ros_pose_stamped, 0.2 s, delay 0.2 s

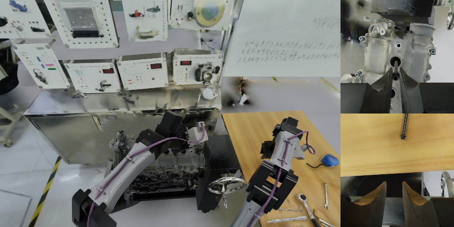R 365 -514 130, 14 -24 -96, -95 25 -20, 23. L 362 -121 261, 33 -68 -66, -94 -14 -32, 10. Camera -50 -34 888, 70 -4 -72, -7 -100 -1
right_pose: {position: {x: 0.3649, y: -0.5135, z: 0.1303}, orientation: {x: 0.598, y: -0.789, z: 0.139, w: 0.019}}
right_gripper: {position: 0.0233}
left_pose: {position: {x: 0.3615, y: -0.1209, z: 0.2612}, orientation: {x: 0.649, y: -0.640, z: 0.389, w: 0.138}}
left_gripper: {position: 0.0099}

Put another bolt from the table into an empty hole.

right_pose: {position: {x: 0.3528, y: -0.5685, z: 0.0773}, orientation: {x: 0.566, y: -0.803, z: 0.124, w: 0.140}}
right_gripper: {position: 0.0243}
left_pose: {position: {x: 0.3735, y: -0.0925, z: 0.2516}, orientation: {x: 0.729, y: -0.580, z: 0.349, w: 0.103}}
left_gripper: {position: 0.0000}
